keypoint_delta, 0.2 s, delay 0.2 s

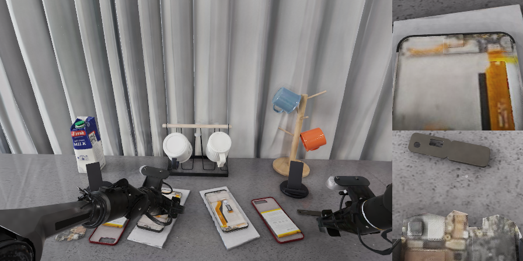R 341 425 420, -5 81 59, 100 0 8, 66. L -96 459 531, 21 67 71, 96 0 -29, 73. Camera 476, 0 39 92, 100 0 0

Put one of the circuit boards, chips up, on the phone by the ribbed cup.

R500494501506496506495495505 L500500500488503501512504493
